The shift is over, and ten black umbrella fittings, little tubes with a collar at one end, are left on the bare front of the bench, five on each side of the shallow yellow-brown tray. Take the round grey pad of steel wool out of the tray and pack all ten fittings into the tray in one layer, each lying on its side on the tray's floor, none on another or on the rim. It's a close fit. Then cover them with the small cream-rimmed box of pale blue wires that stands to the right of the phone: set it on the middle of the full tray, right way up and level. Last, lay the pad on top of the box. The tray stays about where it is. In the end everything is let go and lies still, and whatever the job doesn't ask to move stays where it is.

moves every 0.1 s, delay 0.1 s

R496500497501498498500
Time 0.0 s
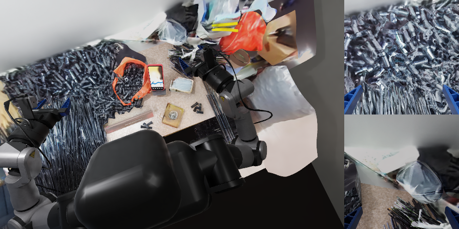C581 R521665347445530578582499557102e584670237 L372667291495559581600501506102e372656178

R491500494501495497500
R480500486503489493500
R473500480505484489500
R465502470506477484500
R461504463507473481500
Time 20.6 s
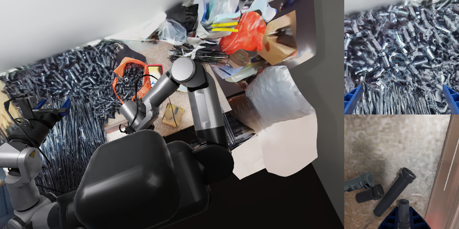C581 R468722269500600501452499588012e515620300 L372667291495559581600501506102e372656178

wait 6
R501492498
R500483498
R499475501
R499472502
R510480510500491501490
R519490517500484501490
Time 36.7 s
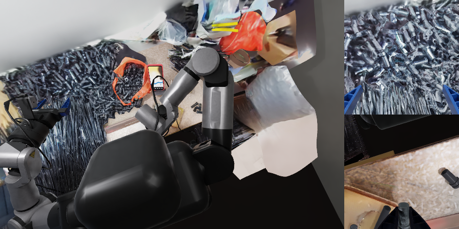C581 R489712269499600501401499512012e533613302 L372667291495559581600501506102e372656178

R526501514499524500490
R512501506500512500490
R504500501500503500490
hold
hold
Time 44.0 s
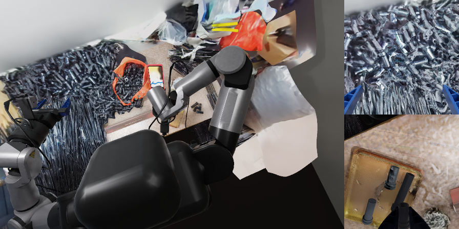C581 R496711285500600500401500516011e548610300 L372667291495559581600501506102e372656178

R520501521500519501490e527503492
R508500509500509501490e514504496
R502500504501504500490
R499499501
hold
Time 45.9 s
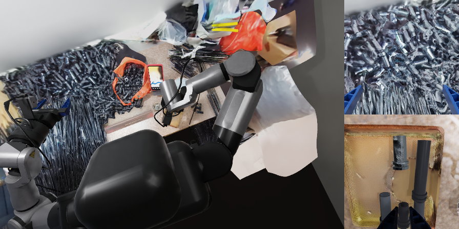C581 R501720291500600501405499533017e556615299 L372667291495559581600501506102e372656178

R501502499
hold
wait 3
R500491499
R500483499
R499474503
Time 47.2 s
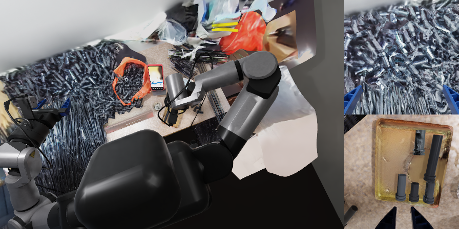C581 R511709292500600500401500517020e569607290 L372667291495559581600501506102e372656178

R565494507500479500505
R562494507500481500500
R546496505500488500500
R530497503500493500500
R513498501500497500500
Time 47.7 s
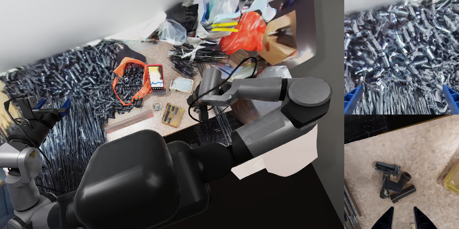C581 R536706294500600500401500486024e588601272 L372667291495559581600501506102e372656178

R505499501
hold
hold
R500501499498493499500
R500501499496486499500
R499502498493470497492
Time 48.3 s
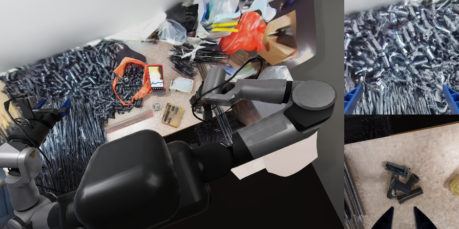C581 R538706294500600496403500475024e588601272 L372667291495559581600501506102e372656178

R498502498490457495492
R496502499490453493500
R496502500492453491500
R496501499495465493500
R496500500497478495500e487509514
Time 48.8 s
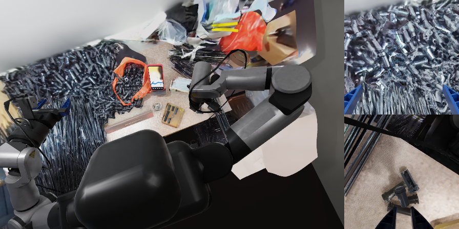C581 R538708292518597487444500417017e580604282 L372667291495559581600501506102e372656178

R498499501499490498500e495507506
R498501500500497500500
hold
hold
hold
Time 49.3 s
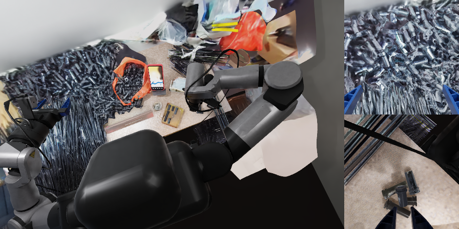C581 R537708292523597489456500410017e579606284 L372667291495559581600501506102e372656178

R501500500502498504500
R502500500504496508500
R505506498506493514500
R507514497507491518500
R509521494504495512500
R508525495501499505500
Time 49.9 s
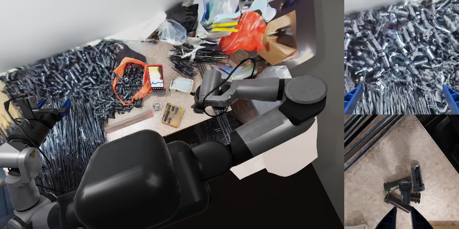C581 R538713293501600501467501406017e588603273 L372667291495559581600501506102e372656178

R503520496
R502513497
R500506499499500499489
R501503500500500499489
R501501500500501500493
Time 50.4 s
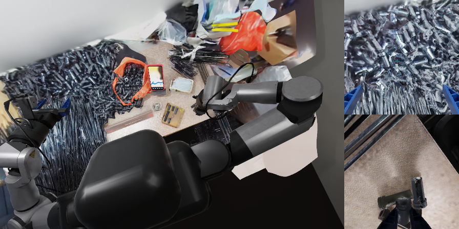C581 R538718292500600500467500406013e589605273 L372667291495559581600501506102e372656178

R501501499500500500494
R502501499499500500494
R502501499
R502501499
R502501499
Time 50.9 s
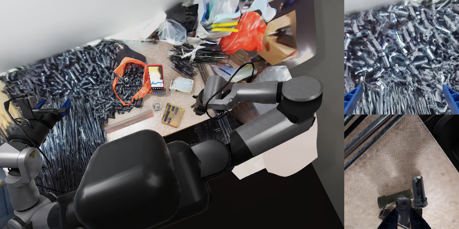C581 R538718292499600500467500405013e589605273 L372667291495559581600501506102e372656178

R502501499
R502501499
R502501499
R502501499
R502501499
R502491499
R502482499
R498474502501501500490
R497472503502502500490
R486481500502514500490
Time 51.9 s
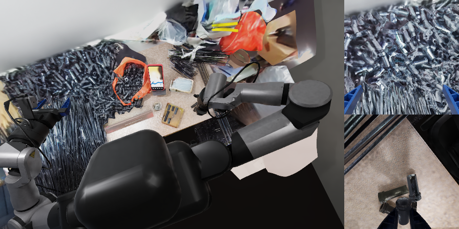C581 R539710291500600499465499406013e589603271 L372667291495559581600501506102e372656178

R477492496501526500490
R464500489501538501490
R457503486501548501490
R450504483500556501490e465525545
R444505482500563501490e454532550
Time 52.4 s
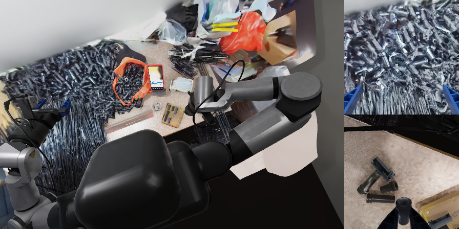C581 R527709287500600500421500439013e584605278 L372667291495559581600501506102e372656178

R440507479500568501490e445536551
R436507477500572501490e435538550
R444506480501562501490e439531541
R452504484501552501490e446524532
R466502489501534501490e461515520
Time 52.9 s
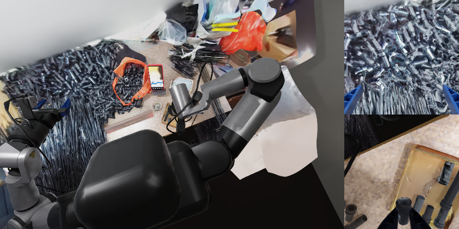C581 R510711281501600499401501512013e569614293 L372667291495559581600501506102e372656178

R481500495501515501490e479507510
R494499500
R499499502
R499499502
R499499502
R499499501
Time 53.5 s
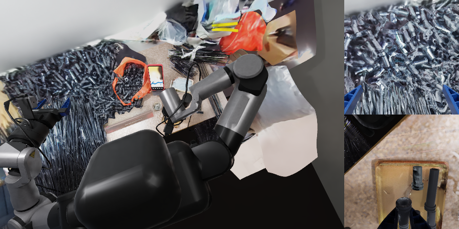C581 R504712279500600500405500533013e561618297 L372667291495559581600501506102e372656178

hold
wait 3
R500507500
R500514500
R502520497
R502522497
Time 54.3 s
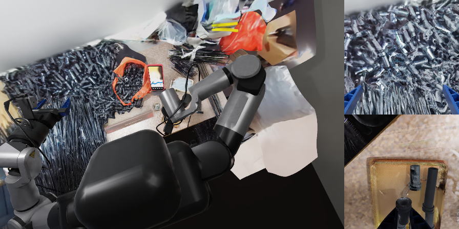C581 R503716280499600501405499532013e560619298 L372667291495559581600501506102e372656178

R503516496e494504502
R503510496e495498502
R501505500500500499514
R500503500500500499505
hold
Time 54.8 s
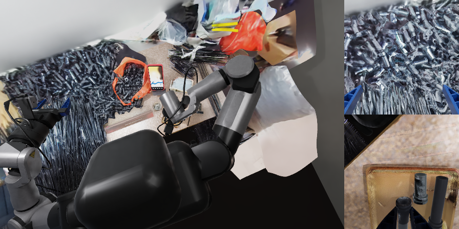C581 R503720279500600500405500532018e558621298 L372667291495559581600501506102e372656178

hold
hold
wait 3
R501491500
R500481500
R500474501
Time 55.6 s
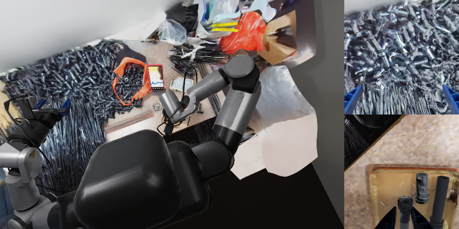C581 R504717279501600500406501533018e560619298 L372667291495559581600501506102e372656178

R500472502
R515482508500496501500
R529491513500493501500
R550499517500491500500
R562503520500488500500
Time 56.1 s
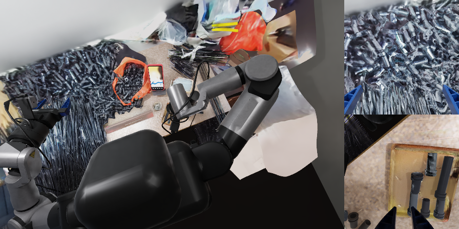C581 R514710284499600501402499521018e572610289 L372667291495559581600501506102e372656178

R568504522500489499500
R566504521499489499500
R549503515499493500500
R533502511500498500500
R515502504
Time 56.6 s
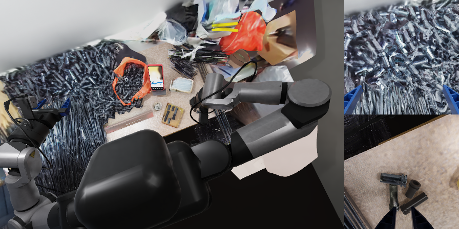C581 R540711293500600500400500502018e590603271 L372667291495559581600501506102e372656178

R506501500
hold
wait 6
R500509500
R500517501
R500522499499499500500
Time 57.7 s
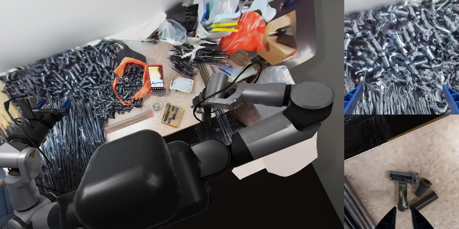C581 R542714294500600501400500502018e591603270 L372667291495559581600501506102e372656178

R500524499
R501518499
R501512498
R501505500500500499488
R500502500500500499488
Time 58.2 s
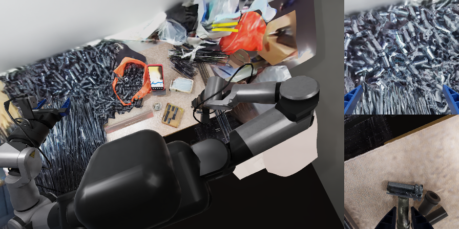C581 R542722293500600500400500501015e589606274 L372667291495559581600501506102e372656178

R500500501500500500494
R500500501500500500495
R500501501500501500495
hold
hold
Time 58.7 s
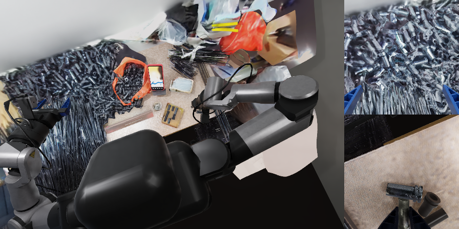C581 R542722293500600500400500502012e589606274 L372667291495559581600501506102e372656178

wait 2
R501492501
R501484501
R499476502
R498473503
R488479500502502500490
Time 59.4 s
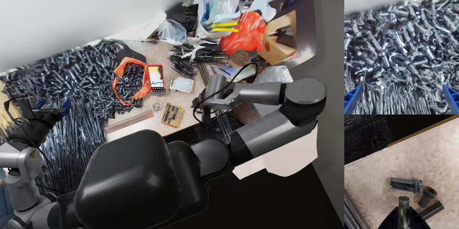C581 R543716292500600499400500502012e589604272 L372667291495559581600501506102e372656178

R478487498502505500490
R459495490500509501490
R446499487500513501490
R440501484501512501490
R442501484501511501490e456529544
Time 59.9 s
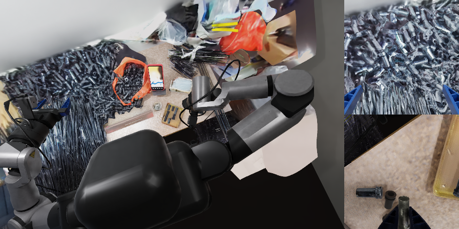C581 R523712288500600500403500525012e581608282 L372667291495559581600501506102e372656178

R457500488500507501490e466523530
R471500492499504501490
R488500497
R495499500
hold
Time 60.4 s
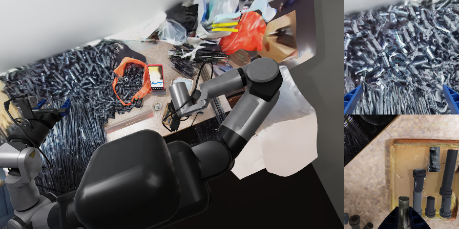C581 R511712284500600499405500532012e569615293 L372667291495559581600501506102e372656178

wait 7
R500507500
R500514500
R501520497
R501522497
R502516497
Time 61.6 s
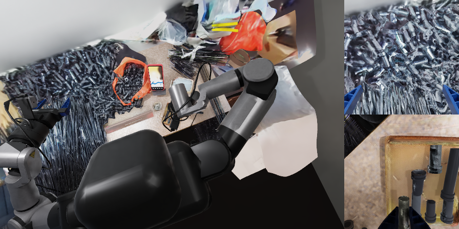C581 R510717285499600501405499532012e568618294 L372667291495559581600501506102e372656178

R502510497
R501505498500501500514
R500504498500501500505
R501502498
R501502498
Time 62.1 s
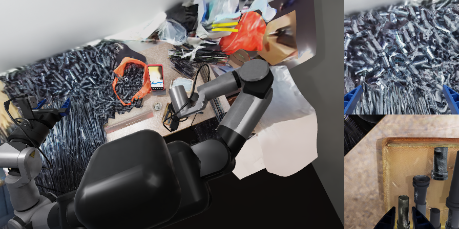C581 R510720284499600501406499533017e568620294 L372667291495559581600501506102e372656178

R501502498
R501501498
hold
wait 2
R500492499
R500483499
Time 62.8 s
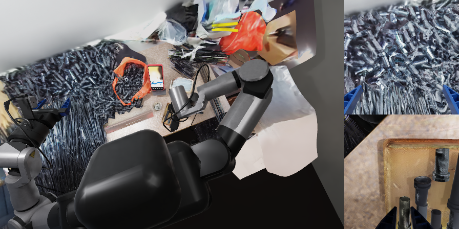C581 R511720283500600499406500533017e568619294 L372667291495559581600501506102e372656178

R499475503
R499472504
R507479505501510500500
R514488505501520500500
R527496504501535500508
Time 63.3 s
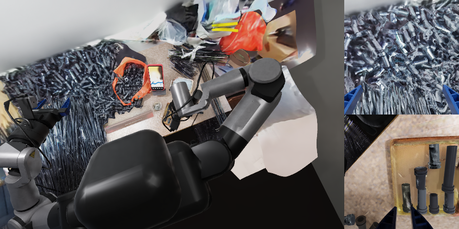C581 R514710284500600500411500547017e573613289 L372667291495559581600501506102e372656178

R536501503501546500508
R542503502500550500505
R543503501500551500500
R542502502500549500500
R540502502500547500500
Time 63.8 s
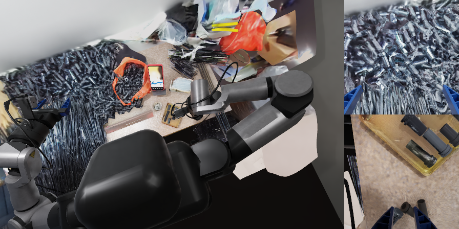C581 R531711285499600500472499596024e585607278 L372667291495559581600501506102e372656178

R530502501500534499500
R520501501500521499500
R508500500500510500500
R504500501500503500500
hold
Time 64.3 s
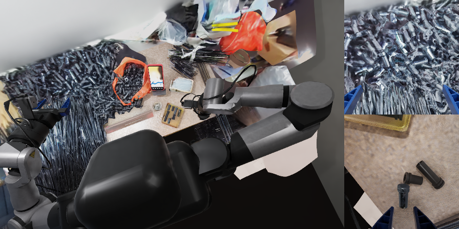C581 R541711285500600501515499599024e591603269 L372667291495559581600501506102e372656178

hold
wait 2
R501508500
R501517500
R500522498
R500523498
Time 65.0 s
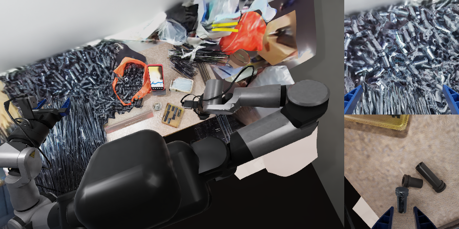C581 R542717285500600501516499599024e590605271 L372667291495559581600501506102e372656178

R500518498
R500512498
R500505500500500500482
R500502500500500500482
R499500501500500500491
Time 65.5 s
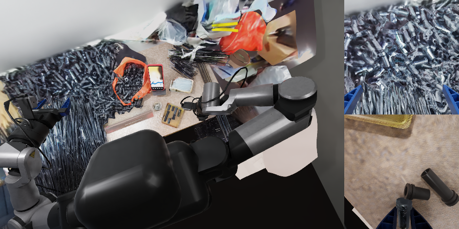C581 R542722285500600500516500599014e589608274 L372667291495559581600501506102e372656178

R499500500500500500493
R499500500500500500493
R499500500500500500493
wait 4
R499492500
R499483500
R499475503
R498472504
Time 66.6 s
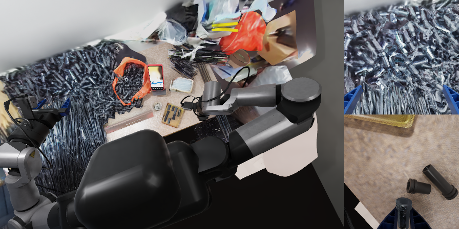C581 R542717284500600499516501599013e589606273 L372667291495559581600501506102e372656178

R487480503501488500490
R477488502501478500490
R459496498501464501490
R447499498501454501490
R440500496500449501490
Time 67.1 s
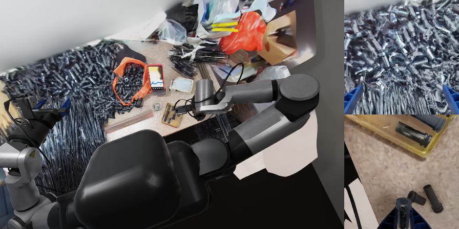C581 R529712283501600500469501595013e582609280 L372667291495559581600501506102e372656178

R439500498500447501490
R442500498500450501490e451526536
R445500498501453501490e450521529
R459500497500467501490
R473499499500479501490
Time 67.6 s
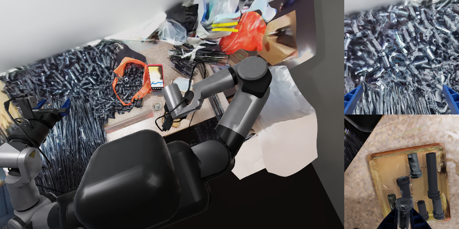C581 R502712282500600500409500541013e563619296 L372667291495559581600501506102e372656178

R489500501500490500490
R497500501e494496502
Re497495501
hold
hold
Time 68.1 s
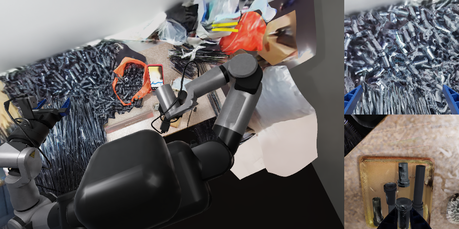C581 R499712282500600499405500532013e557619299 L372667291495559581600501506102e372656178

hold
R499506501
R499513501
R500519499500501500490
R501521498
R502516497e493502502
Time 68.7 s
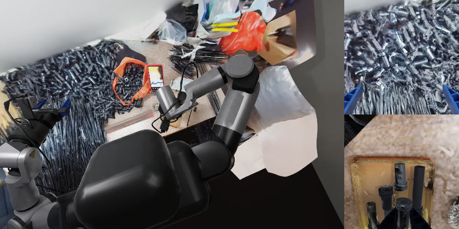C581 R499718283499600501406499533013e556621299 L372667291495559581600501506102e372656178

R502509497e493496502
R500503501501499499514
R499502501501499500505
hold
hold
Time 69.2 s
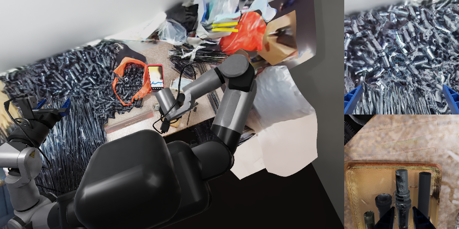C581 R499721282500600501406499533020e555622300 L372667291495559581600501506102e372656178

hold
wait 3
R500491500
R500482500
R499474503
R500472503500501500500
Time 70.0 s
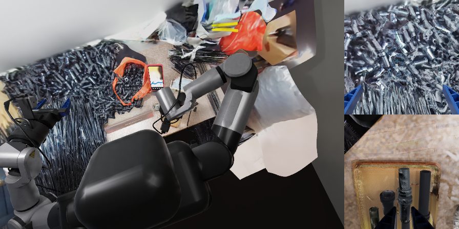C581 R500717281500600500406500533018e556619299 L372667291495559581600501506102e372656178

R513481509501507500500
R525490515501513501500
R545498520500522500500
R559502523500529500500
R564504524500531499500
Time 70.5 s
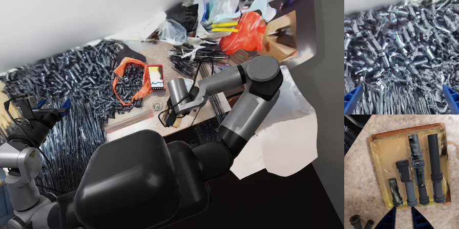C581 R512710288499600500416499554018e570611292 L372667291495559581600501506102e372656178

R562503523500529499500
R546502518500521500500
R531502512500514500500
R514501505499507500500
R505500501
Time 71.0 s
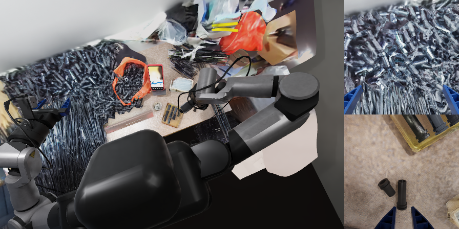C581 R535711297499600500443499582018e586605277 L372667291495559581600501506102e372656178

hold
hold
hold
R500509500
R500517500
R501523499
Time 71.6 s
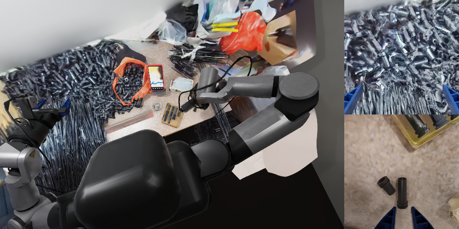C581 R535713297499600501443499582018e586606277 L372667291495559581600501506102e372656178

R501524499
R501518498
R500512498
R500506499500500499488
R500502499500500499488
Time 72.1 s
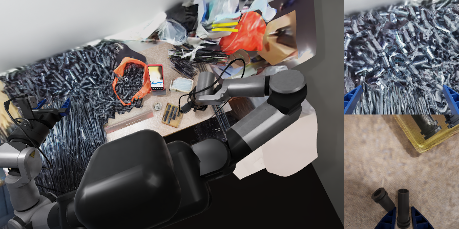C581 R535722297500600500443500582013e584610280 L372667291495559581600501506102e372656178

R500500499500499500494
R500501499500499500494
R500501499500500500494
hold
hold
